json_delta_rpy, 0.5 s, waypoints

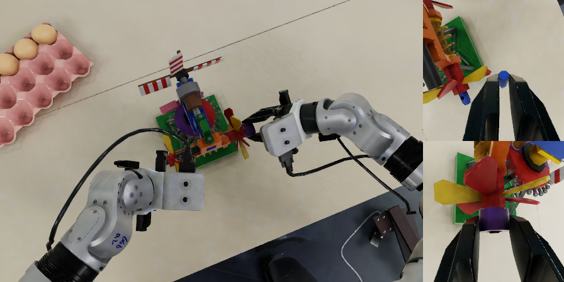R 337 -88 110, 31 73 -61, 87 5 49, 24. L 269 65 148, -1 -45 -89, -91 37 -18, 8. Camera 141 53 829, 26 -9 -96, -33 -94 0

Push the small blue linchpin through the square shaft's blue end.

{"right": {"grip": 0.00}, "left": {"position": {"x": 38.9, "y": 8.2, "z": 26.3}, "rotation": {"roll": -15.3, "pitch": 20.8, "yaw": 23.0}, "grip": 0.00}}
